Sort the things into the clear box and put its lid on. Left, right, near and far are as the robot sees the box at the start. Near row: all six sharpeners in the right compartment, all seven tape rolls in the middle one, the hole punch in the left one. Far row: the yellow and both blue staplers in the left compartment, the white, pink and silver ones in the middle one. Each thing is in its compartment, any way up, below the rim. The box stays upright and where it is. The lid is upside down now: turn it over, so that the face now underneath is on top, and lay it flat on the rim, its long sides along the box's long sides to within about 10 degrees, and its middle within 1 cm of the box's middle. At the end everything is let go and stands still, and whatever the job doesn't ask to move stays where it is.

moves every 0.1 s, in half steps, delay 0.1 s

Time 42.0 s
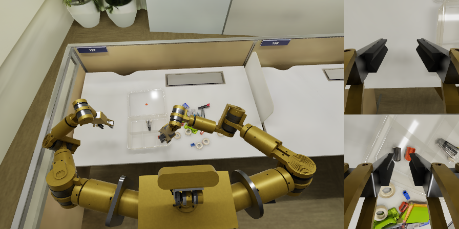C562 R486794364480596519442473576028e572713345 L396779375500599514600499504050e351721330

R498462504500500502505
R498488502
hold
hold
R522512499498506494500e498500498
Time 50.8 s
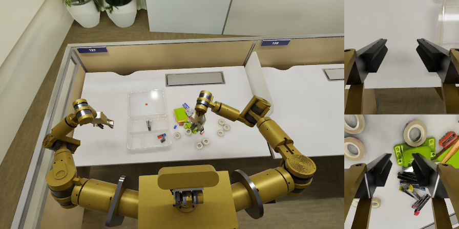C562 R551800382508599514423497564035e606718360 L396779375500599514600499504050e351721330

R542504502500494494500e526502503
R510502503
hold
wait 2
R498510496
R494522492
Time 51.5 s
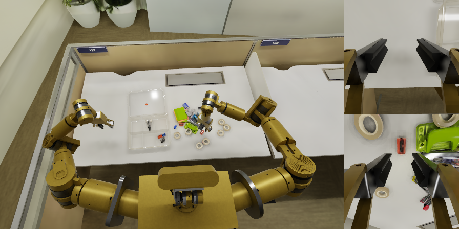C562 R556801382510598515421499562035e612719361 L396779375500599514600499504050e351721330

R495522490
R498524492
R498528494
R498524494
R498524496
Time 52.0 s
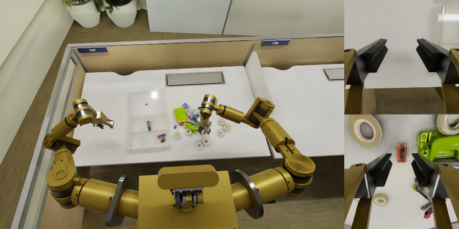C562 R555807380510598514421499561035e612722360 L396779375500599514600499504050e351721330

R500526498
R502524498
R500512498
R500504498
R500502500498500500465
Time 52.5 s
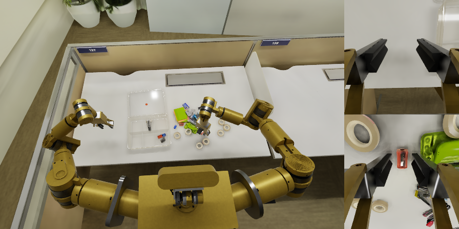C562 R555811380510598514421499562035e612724359 L396779375500599514600499504050e351721330

R500500500498500500465
R500500500500500500478
R500500500500500500483
R500500500500500500483
R500500500500500500483
R500472500
R500442500
